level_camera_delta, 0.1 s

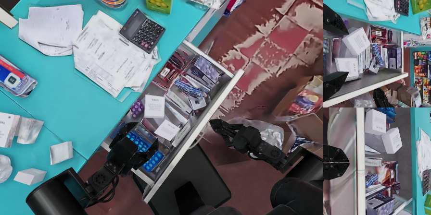R 210 817 44, -62 62 48, 61 0 79, 0. L -45 707 8, 45 70 55, 77 0 -64, 80. Camera 753, 1 99 13, 100 -1 0

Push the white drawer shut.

R495499504500500500500 L500500500500500500500
